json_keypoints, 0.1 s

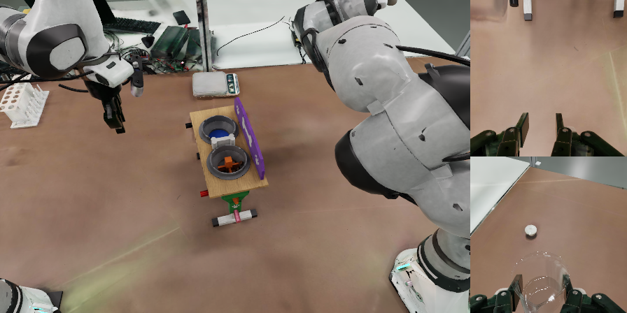R 589 -485 339, 21 -59 -78, -93 -38 4, 51. L 391 251 282, 1 2 -100, -99 -14 -1, 36. Camera -202 3 857, 62 -6 -79, -10 -99 0
{"right": {"points": [564.1, -413.2, 431.8, 622.2, -471.1, 337.1, 556.1, -498.0, 340.0]}, "left": {"points": [390.4, 248.9, 402.1, 363.2, 247.2, 281.9, 418.9, 254.9, 282.3]}}

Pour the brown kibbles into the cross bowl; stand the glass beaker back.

{"right": {"points": [590.1, -440.3, 413.6, 632.2, -515.4, 328.6, 603.2, -526.5, 329.7]}, "left": {"points": [390.4, 248.8, 402.3, 363.4, 247.1, 282.1, 418.8, 254.7, 282.5]}}
